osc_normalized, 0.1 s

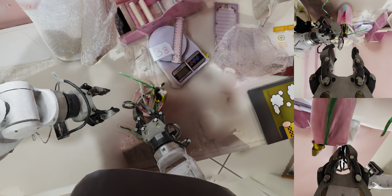R 373 39 126, 78 56 -27, -62 75 -22, 12. L 352 116 235, 30 -62 -72, 89 45 -1, 49. Camera 188 -3 1013, 23 3 -97, 12 -99 0

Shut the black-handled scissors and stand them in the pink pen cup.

[0.000, 0.000, 0.000, 0.000, 0.000, 0.000, 1.00, 0.000, 0.000, 0.000, 0.000, 0.000, 0.000, 0.18]
